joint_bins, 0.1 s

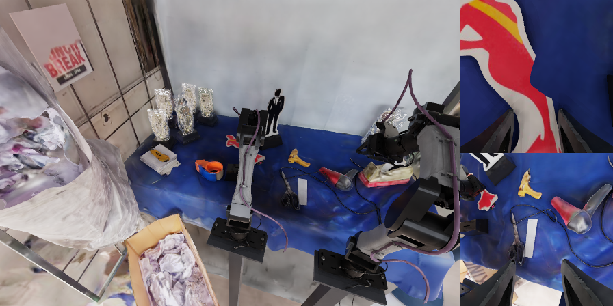R joints -13 73 81 -72 -30 -11, 285 -170 292, 48 40 -78, 19 -92 -36, 43. L joints 6 129 88 -25 -15 -27, 497 291 18, 36 30 -88, 60 -80 -3, 40. Camera -369 103 765, 71 24 -66, 32 -95 0

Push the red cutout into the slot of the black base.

134 129 124 134 124 129 119 128 124 131 119 129 128 0
